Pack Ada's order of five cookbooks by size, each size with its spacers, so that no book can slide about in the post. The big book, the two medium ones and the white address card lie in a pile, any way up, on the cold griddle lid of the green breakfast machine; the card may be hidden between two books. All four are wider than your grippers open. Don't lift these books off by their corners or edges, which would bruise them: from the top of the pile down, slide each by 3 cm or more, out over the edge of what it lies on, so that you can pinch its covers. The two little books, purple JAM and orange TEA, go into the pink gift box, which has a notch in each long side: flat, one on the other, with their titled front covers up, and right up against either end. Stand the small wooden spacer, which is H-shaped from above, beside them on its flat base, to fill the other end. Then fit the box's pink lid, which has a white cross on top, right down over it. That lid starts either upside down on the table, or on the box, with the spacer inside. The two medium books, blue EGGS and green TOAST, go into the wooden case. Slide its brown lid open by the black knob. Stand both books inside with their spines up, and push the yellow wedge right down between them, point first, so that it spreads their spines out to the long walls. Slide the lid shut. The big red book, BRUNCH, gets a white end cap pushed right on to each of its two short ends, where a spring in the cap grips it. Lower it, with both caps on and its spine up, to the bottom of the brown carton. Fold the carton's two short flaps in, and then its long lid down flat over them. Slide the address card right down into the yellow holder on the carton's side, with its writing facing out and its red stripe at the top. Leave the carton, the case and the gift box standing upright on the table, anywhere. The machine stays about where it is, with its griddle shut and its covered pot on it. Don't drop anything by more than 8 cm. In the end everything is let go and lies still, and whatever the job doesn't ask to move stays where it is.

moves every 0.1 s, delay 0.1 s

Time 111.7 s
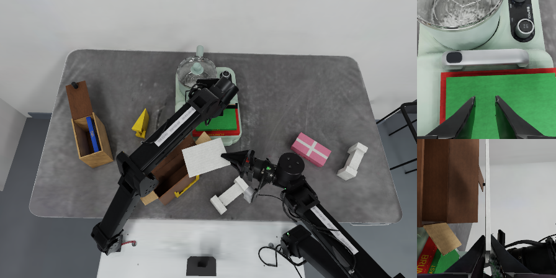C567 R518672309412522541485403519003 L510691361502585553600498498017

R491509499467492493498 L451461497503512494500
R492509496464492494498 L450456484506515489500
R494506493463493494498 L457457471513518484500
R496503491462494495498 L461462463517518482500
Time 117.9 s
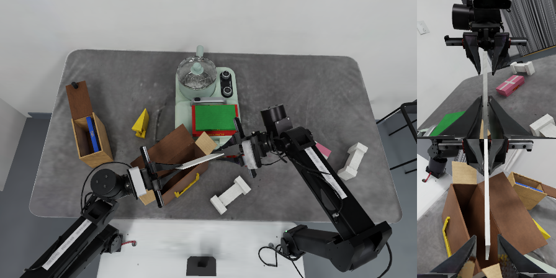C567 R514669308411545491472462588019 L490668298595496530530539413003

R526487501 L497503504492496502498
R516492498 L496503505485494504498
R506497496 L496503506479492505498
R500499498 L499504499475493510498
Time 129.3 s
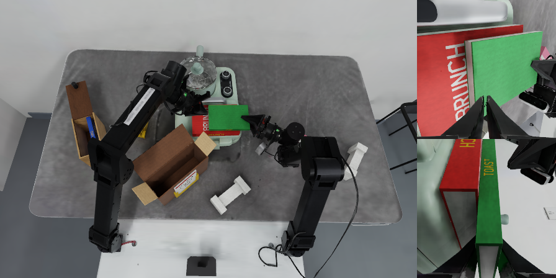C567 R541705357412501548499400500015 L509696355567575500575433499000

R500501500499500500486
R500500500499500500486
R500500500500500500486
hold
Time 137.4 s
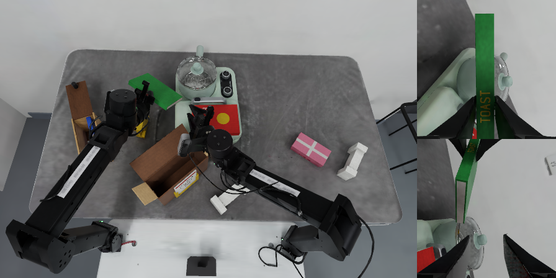C567 R495666344454520586524409534031 L461671360518553583543420541015

R501508500 L437508495483507530490
R501508500 L436507489481509529490
R501507500 L435506479478511526490
R501506500 L435505473477513524490
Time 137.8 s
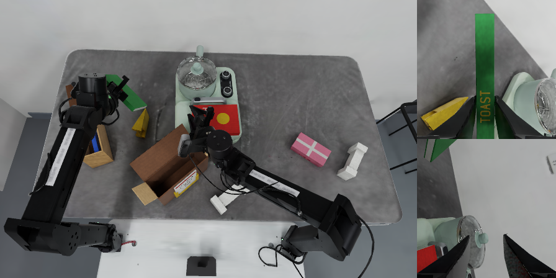C567 R495667344454521586523409534031 L435672360499571570571451550015

R500503500 L438506463475515520490
R500502500 L442506457473516517490
L450510453473516512490
L457515451475517508490
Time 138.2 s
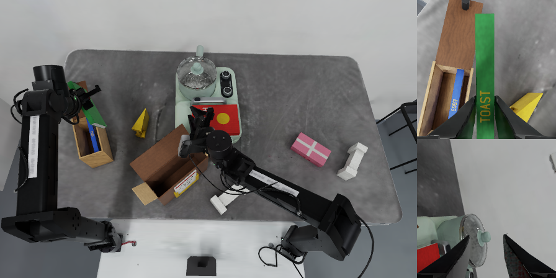C567 R495668344455522586523409535031 L409673349487587548588487547015

L475523465482513503490
L490527481490508500490
L500519493496504499490
L501505499
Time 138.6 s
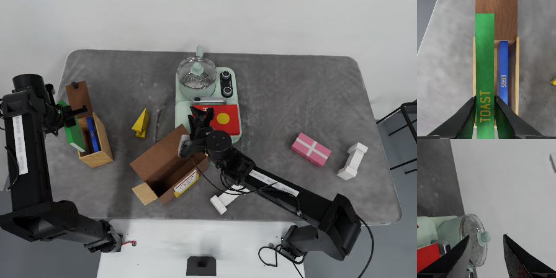C567 R495668344455522586523409535031 L398681337486594530593502536015

L502498501
L502499500
L502499500
L502499499
L502499499
hold
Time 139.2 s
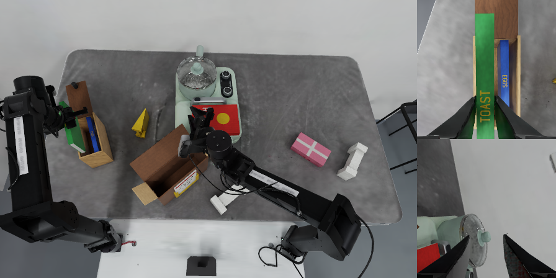C567 R495668344455522586523409535031 L398682338487594531594502535015

hold
hold
hold
hold
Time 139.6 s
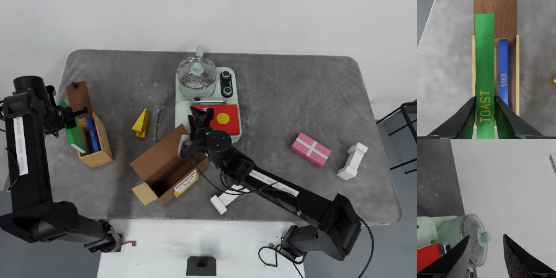C567 R495668344455522586523409535031 L399682337487594531594502535015

L500506500
L500511501
L500514502501500499490
L500513503
L499511503
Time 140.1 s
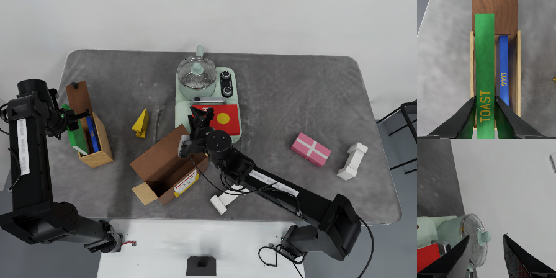C567 R495668344455522586523409535031 L399686337488594531594501534015

L498510502
L499506500
L500502499
L500500498
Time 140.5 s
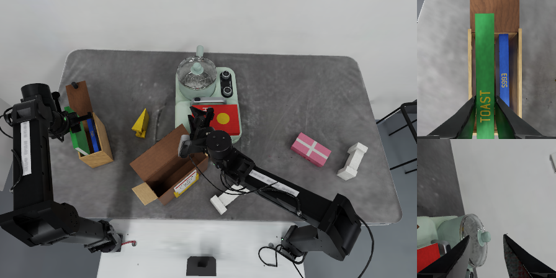C567 R495668344455522586523409535031 L399689337488594531594500534015

L500501498
L500503499
L500504500498500499490
L499505500497500498490
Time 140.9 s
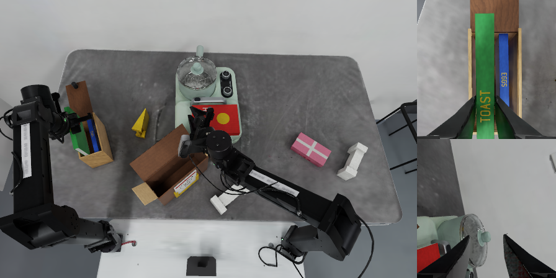C567 R495668344455522586523409535031 L399689337488594532594500534015

L499506500496500498490
L499505500496500499490
L500505500496500499490
L500505499496500499490
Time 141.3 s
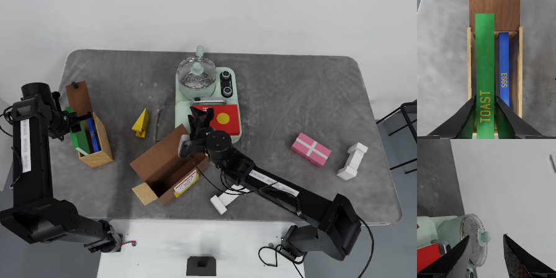C567 R495668344455522586523409535031 L399690337490595529594500535015

L500505499496501498490
L500504499496501499490
L500504498
L500503497
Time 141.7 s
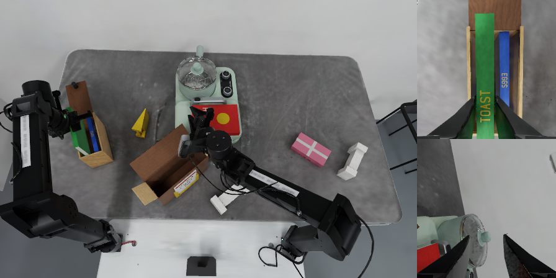C567 R495668344455522586523409535031 L399691338491596526594500535015

L500503497
L500503497
L500503497
L500503497
L501502498
L501502498
L501501498
L501501498
L501501498
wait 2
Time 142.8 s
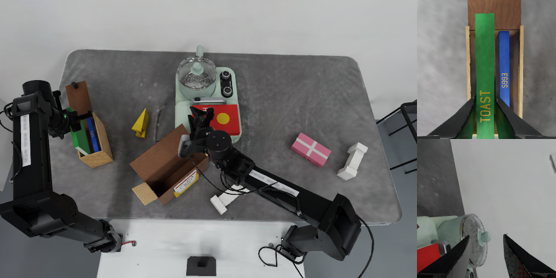C567 R495668344455522586523409535031 L399691338491596525594500534015

hold
hold
hold
L499510501
L498520501499499501490
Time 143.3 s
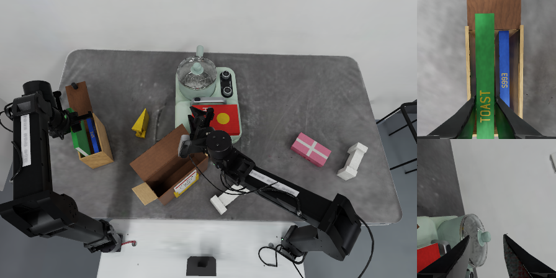C567 R495668344455522586523409535031 L399691337491596525594500534015

L498527502499499502490
L498529504500499504490
L498530505500499504490
L498529505501499505490
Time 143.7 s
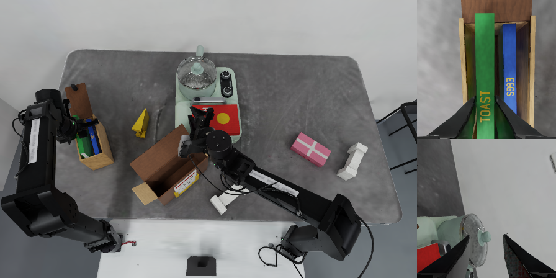C567 R495668344455522586523409535031 L399703336489597521594503534015

L497526506502499503490
L497522507503499502490
L496515508503499501490
L496509508504499502490
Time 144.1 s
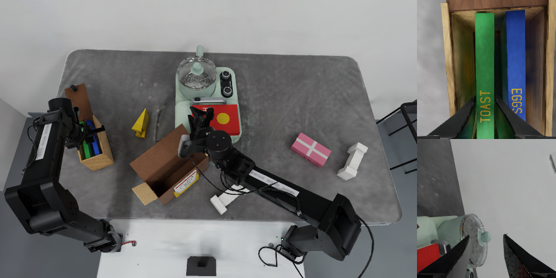C567 R495668344455522586523409535031 L400713336487597519594506534015

L496503508504499502490
L496502508503499501490
L497502507
L497502507
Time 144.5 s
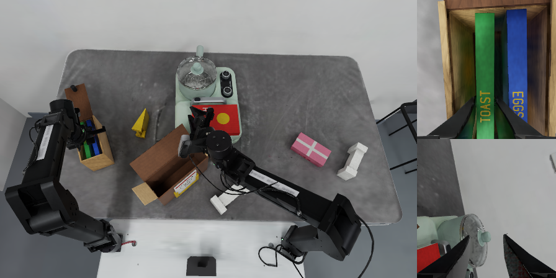C567 R495668344455522586523409535031 L400714336486597520594506534015

L496502507
L496502507
L496502508
L497502507
L497501507
L497501507
L497502507
L497502507
L496501507
L497501507503500501514
L497501507503500501507
L497490506
L498476503
L500462501
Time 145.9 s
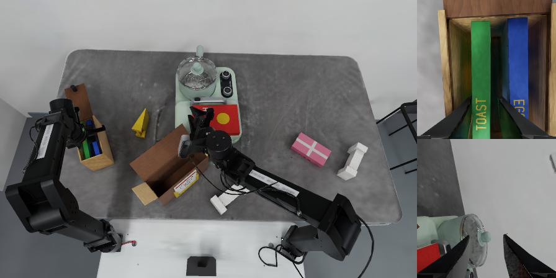C567 R495668344455522586523409535031 L399713338486597522594506534022

L503454499501501500500
L517464505507508501500
L531479512512515501500
L545494522519521500500
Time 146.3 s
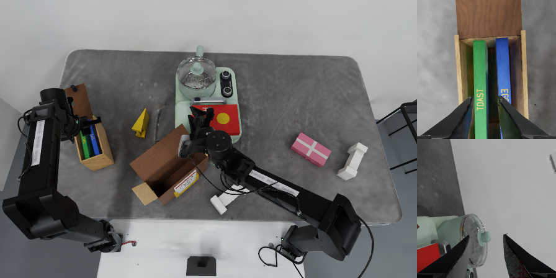C567 R495668344455522586523409535031 L402700339486595529595506530021

L551502529524523500500
L556506531528524499500
L558506530529523497500
L557506525528522496500
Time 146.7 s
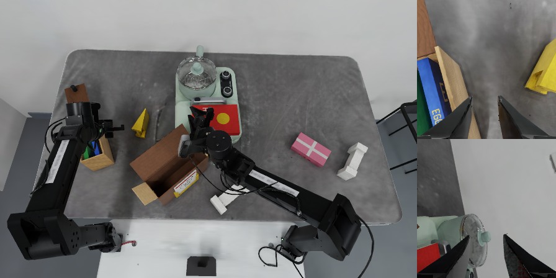C567 R495668344455522586523409535031 L422705346499584555600499502021

L555505522527522497500
L542503518521518499500
L532501515517515501500
L517497510511509501500
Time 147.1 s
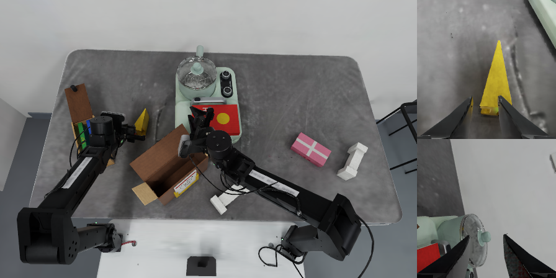C567 R495668344455522586523409535031 L440711351518567572597498477021

L508494506506504500500
L503492504504502500500
L502494502
L502495502
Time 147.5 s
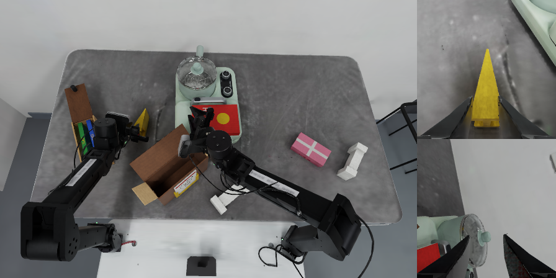C567 R495668344455522586523409535031 L443711352521563575596500473021

L502495502
L502495502
L501496501
L501497501
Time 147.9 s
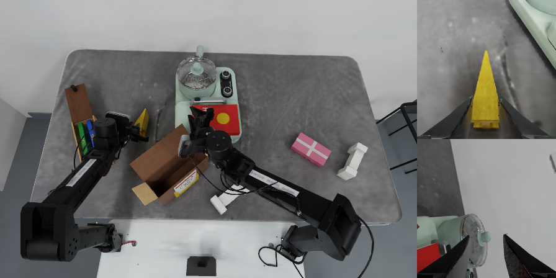C567 R495668344455522586523409535031 L443710352522562575596500472021

L501498501
hold
hold
hold
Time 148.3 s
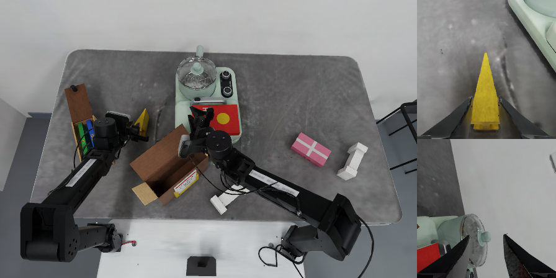C567 R495668344455522586523409535031 L443710353522562576596500472021

hold
L500506500500500500537
L500512501500500500537
L500517501499500500524
L500518500499500500506
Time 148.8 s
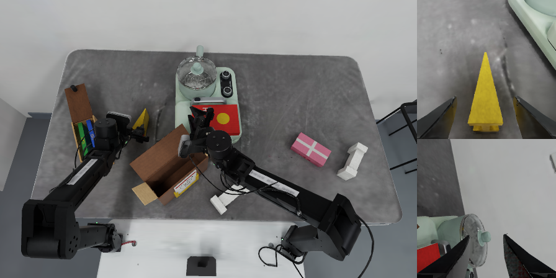C567 R495668344455522586523409535031 L443712353522561576596500472055

L500522500
L500528500
L500532500
L499532500
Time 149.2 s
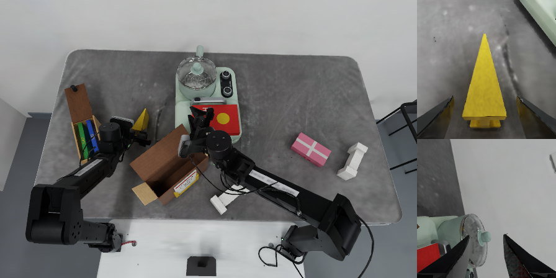C567 R495668344455522586523409535031 L444720353523562575596500471058

L500524500
L499517501
L499508501
L499505499
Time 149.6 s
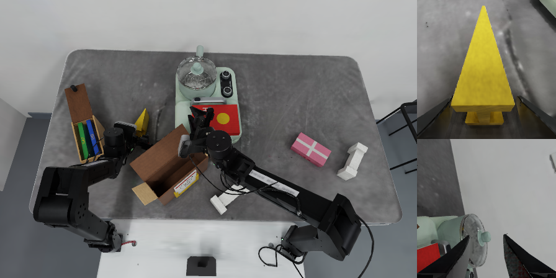C567 R495669344455522586523409535031 L444730354523562575596500471058

L499503498
L499504498
L499504497
L499504497
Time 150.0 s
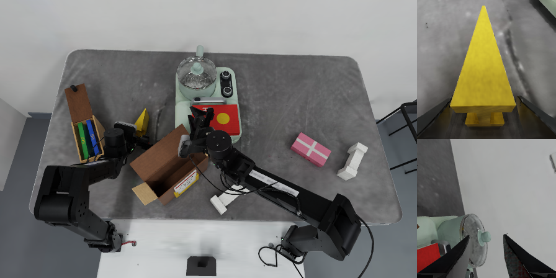C567 R495669344455522586523409535031 L444730354523561576596500471058

L499502498
hold
hold
hold
L500501500500499500460
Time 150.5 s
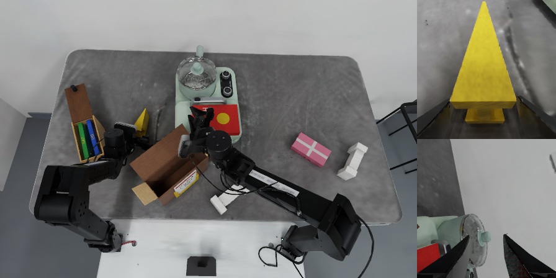C567 R495669344455522586523409535031 L444730353523561576596500471058

L500501500500500500460
L500500500500500500460
L500499500500500500475
L500500500500499500490
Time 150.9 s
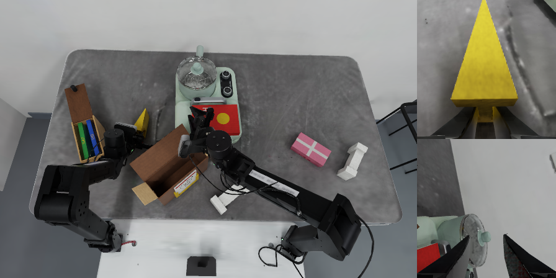C567 R495669344455522586523409535031 L444731353523562575596500471010

L500500500500500500492
L500500500500500500492
L500500500500500500492
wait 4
L500488500
L500476500
L500458501
L500448499
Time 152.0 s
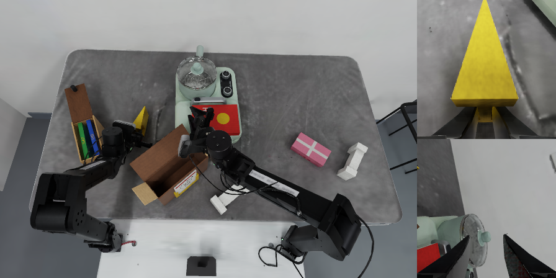C567 R495669344455522586523409535031 L443724353522561576596500471010

L497453498499502505492
L494464497499504509492
L488476497499509518492
L483478499500513524492
